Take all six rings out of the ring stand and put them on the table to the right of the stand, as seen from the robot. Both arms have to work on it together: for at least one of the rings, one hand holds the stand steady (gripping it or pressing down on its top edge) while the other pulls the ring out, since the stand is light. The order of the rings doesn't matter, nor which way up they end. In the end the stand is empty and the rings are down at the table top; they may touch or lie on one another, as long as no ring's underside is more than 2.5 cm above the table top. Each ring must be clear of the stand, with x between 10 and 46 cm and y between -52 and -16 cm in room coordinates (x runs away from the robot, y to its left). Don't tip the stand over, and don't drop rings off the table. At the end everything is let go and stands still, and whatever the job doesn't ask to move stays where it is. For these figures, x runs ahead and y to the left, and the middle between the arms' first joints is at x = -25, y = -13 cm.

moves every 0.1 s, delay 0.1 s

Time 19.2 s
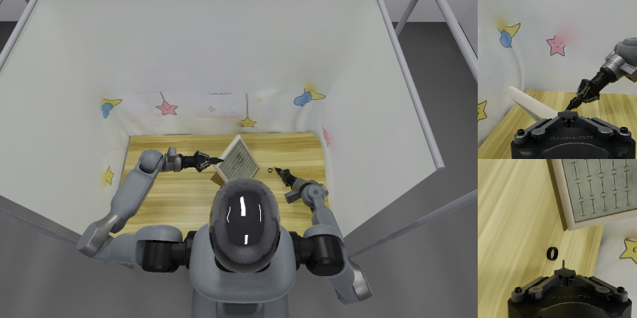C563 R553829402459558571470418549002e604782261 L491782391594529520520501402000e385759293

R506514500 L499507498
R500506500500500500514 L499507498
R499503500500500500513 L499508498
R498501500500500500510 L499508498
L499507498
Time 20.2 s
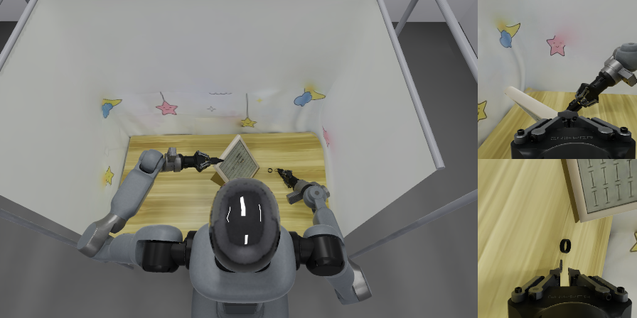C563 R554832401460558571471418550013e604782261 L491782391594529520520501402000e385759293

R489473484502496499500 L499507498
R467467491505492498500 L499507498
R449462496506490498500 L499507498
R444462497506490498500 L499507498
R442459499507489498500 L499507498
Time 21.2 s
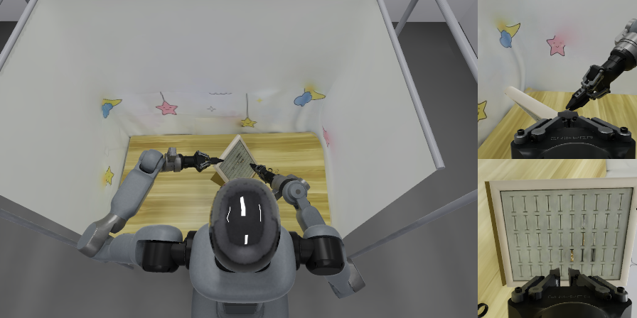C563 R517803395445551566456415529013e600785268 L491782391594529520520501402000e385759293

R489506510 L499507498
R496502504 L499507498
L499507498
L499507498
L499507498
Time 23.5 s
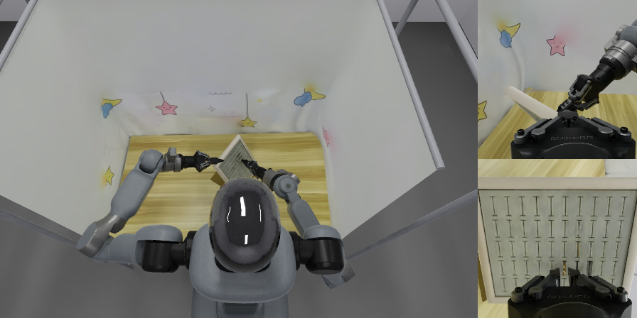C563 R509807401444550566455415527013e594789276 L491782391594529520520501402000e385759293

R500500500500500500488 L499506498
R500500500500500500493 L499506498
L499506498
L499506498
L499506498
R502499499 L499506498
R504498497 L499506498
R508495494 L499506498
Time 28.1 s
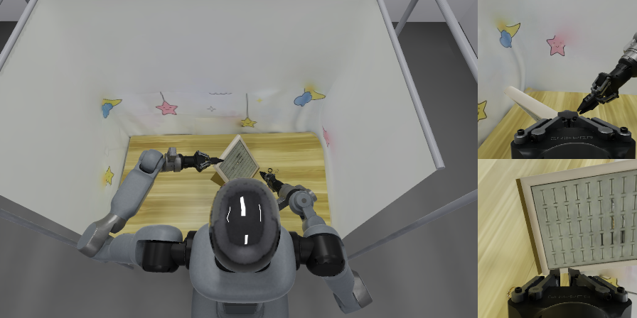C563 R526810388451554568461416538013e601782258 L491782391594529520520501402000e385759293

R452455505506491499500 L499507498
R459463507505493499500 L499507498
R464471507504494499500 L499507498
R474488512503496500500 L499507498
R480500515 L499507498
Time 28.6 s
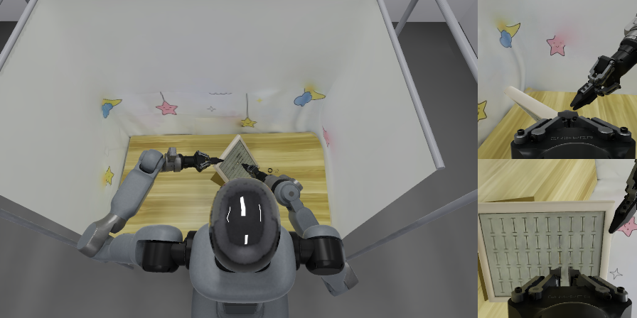C563 R508795391444550566456415528013e595788270 L491782391594529520520501402000e385759293

R491506510 L499507498
R496502504 L499507498
L499507498
L499507498
L499507498
L499507498
L499507498
L499507498
L499507498
R497502504 L499507498
R493504508500500499500 L499507498
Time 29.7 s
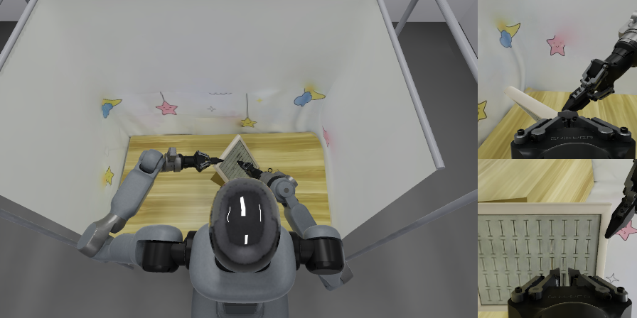C563 R504796394443550566456414527013e592789274 L491782391594529520520501402000e385759293

R493505508 L499507498
R495505507 L499507498
R497504505 L499507498
R498502503e506498507 L499507498
Re507498505 L499507498
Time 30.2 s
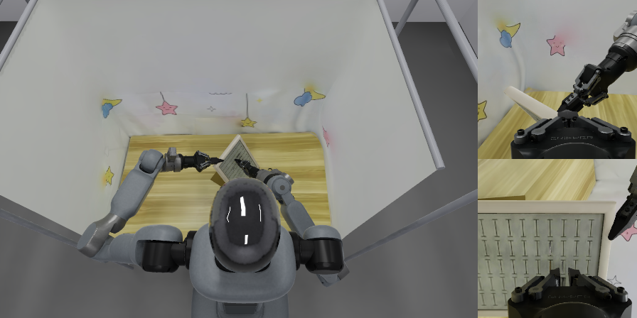C563 R501798397444550566456414527013e590790278 L491782391594529520520501402000e385759293

L499507498
L499507498
L499507498
L499507498
L499507498
L499507498
L499507498
R500500500500500500488 L499507498
R500500500500500500488 L499507498
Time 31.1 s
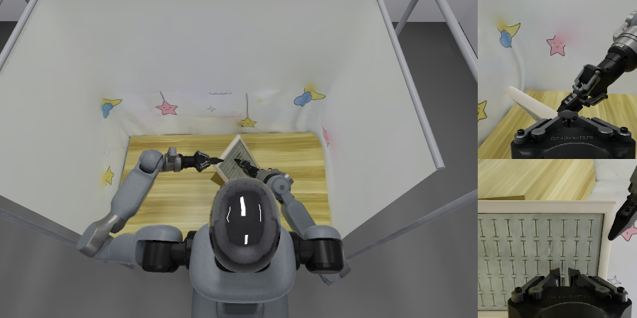C563 R501798397444550566456415527010e591790279 L491782391594529520520501402000e385759293

R500500500500500500493 L499507498
L499507498
L499507498
L499507498
R502499499 L499507498
R503498497 L499507498
R507495494 L499507498
R511493492 L499507498
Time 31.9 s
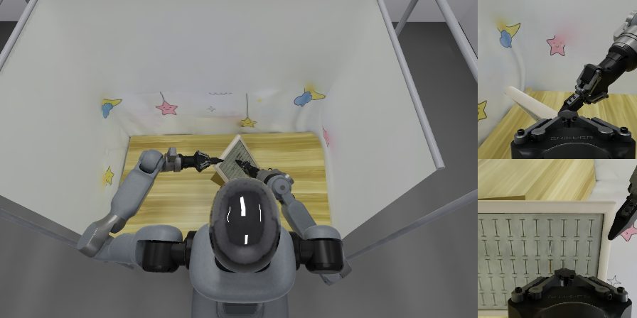C563 R502798397444550566456414527001e592789278 L491782391594529520520501402000e385759293

R515497493 L499508498
R517503495 L499508498
R512504497 L499507498
R505502499 L498507498
L498507498
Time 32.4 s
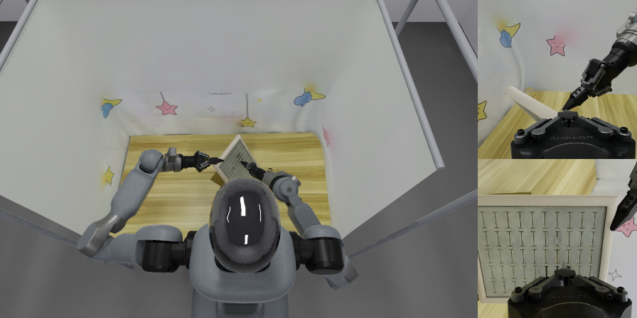C563 R508797395444550566456415527001e597787274 L491782391594529520520501402000e385759293

L499507498
L499507498
L499508498
L498508498
L498507498
R511506498499502500500 L498507498
R523512496498504501500 L499507498
R538521494496507501500 L499508498
R547525492495508501500 L498508498
R550530493495508501500 L498508498
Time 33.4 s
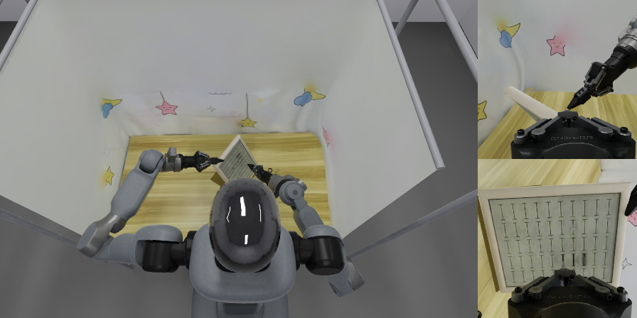C563 R518802393447551568459415533001e600785267 L491782391594529520520501402000e385759293

R550534495495509501500 L498507498
R548539497495508501500 L498507498
R546541498495508501500 L499508498
R546543499495507500500 L499508498
R543542500495507501500 L498508498
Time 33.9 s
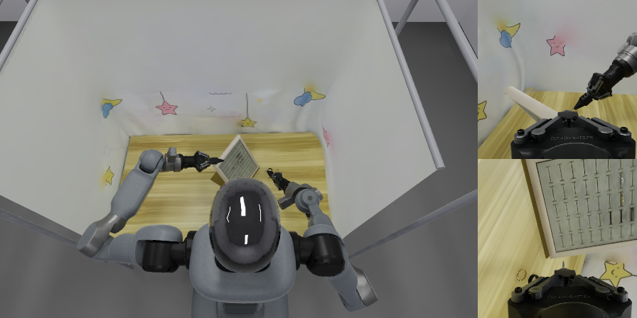C563 R543821392455555571468417545001e606779256 L491782391594529520520501402000e385759293

R536535501496506500500 L498508498
R529528500497505500500 L498508498
R515519499 L498508498
R506514499 L498508498
R501507499499500500514 L498508498
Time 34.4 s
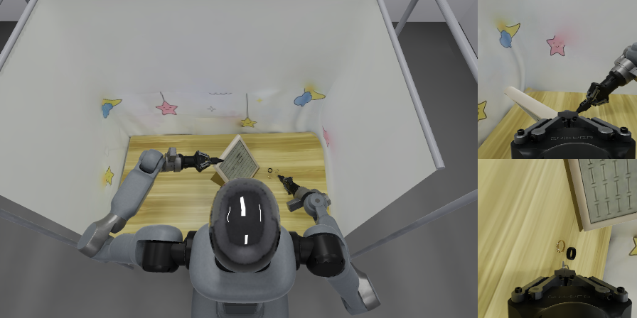C563 R554832393460558571471418550001e607778254 L491782391594529520520501402000e385759293

R499503500499499500513 L498508498
R499501500500500500510 L499508498
L499508498
L498507498
L498507498
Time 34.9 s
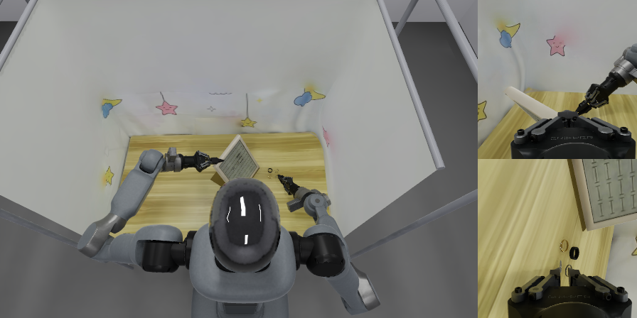C563 R554833393460558571471418550012e607777253 L491782391594529520520501402000e385760293

L498507498
R504493491 L499508498
R508485482 L499508498
R492475486502497499500 L498508498
R472470494503494498500 L498508498
R455465500504492498500 L498508498
R449462503505491498500 L498508498
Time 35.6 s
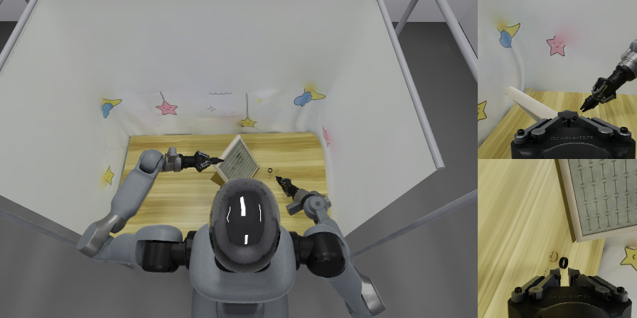C563 R548824388457557570467418547012e608775251 L491782391594529520520501402000e385760293

R445460504506491499500 L498508498
R446460504506491499500 L498508498
R446461503505491499500 L498508498
R447461504506492499500 L498508498
R453467506505493500500 L498508498
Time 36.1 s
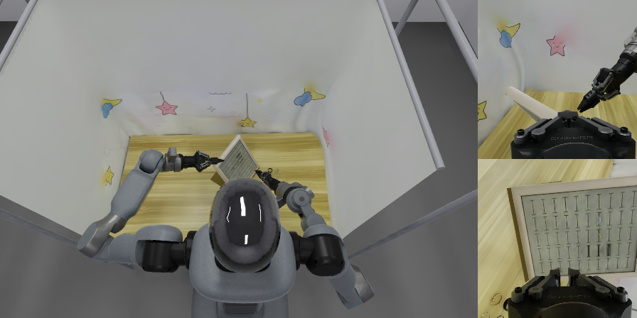C563 R523806388449553567458416535012e604781260 L491782391594529520520501402000e385760293

R458474506504494500500 L498508498
R471489512503496499500 L498508498
R478502515 L499508498
R491507511 L499508498
R496503504 L498508498
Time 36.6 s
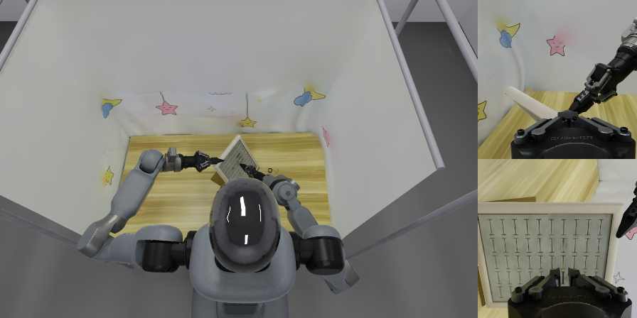C563 R507800392444550566456415527012e596787271 L491782391594529520520501402000e385760293

L498508498
L498508498
L498508498
L498508498
L498508498
L498508498
R497502504 L498508498
R494505507500500501500 L498508498
R494506507 L498508498
R495505506 L498508498
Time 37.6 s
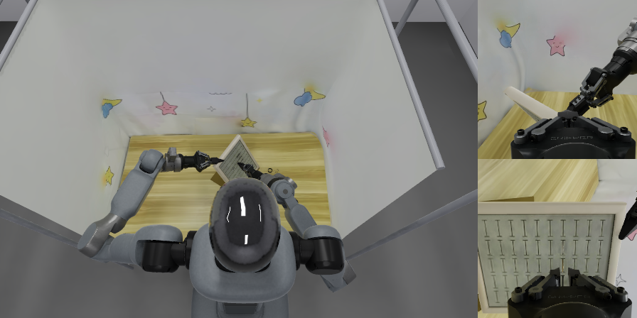C563 R505801394444550566456414527012e594788273 L491782391594529520520501402000e385760293

R497503505 L499508498
R497502503 L499508498
R499501502 L498508498
L498508498
L498508498
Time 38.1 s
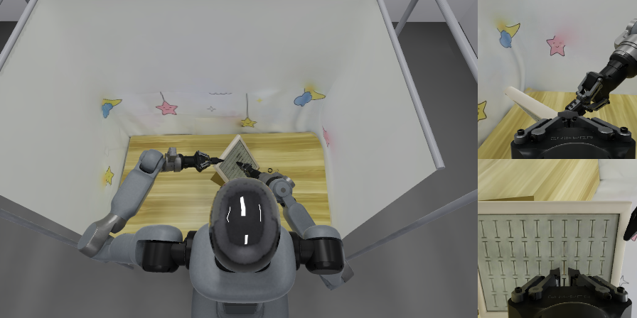C563 R503803396444550566456414527012e593789275 L491782391594529520520501402000e385760293

L498508498
L498508498
L498508498
L498508498
L498508498
R500500500500500500488 L498508498
R500500500500500500488 L498508498
R500500500500500500494 L498508498
L498508498
L499508498
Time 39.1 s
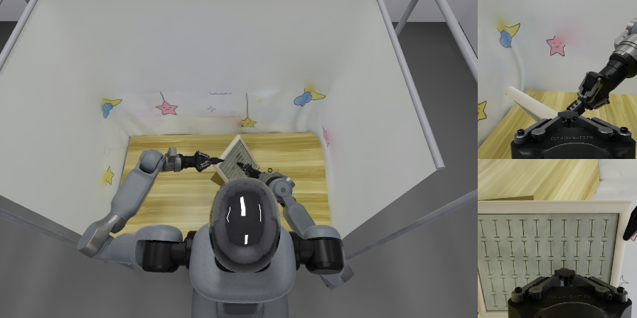C563 R503803396444550566456414527001e594789274 L491782391594529520520501402000e385760293

L499508498
R502499498 L498509498
R504497497 L498508498
R508495494 L498508498
R511493492 L498508498
R515497493 L498508498
R517503494 L498508498
R512504497 L498508498
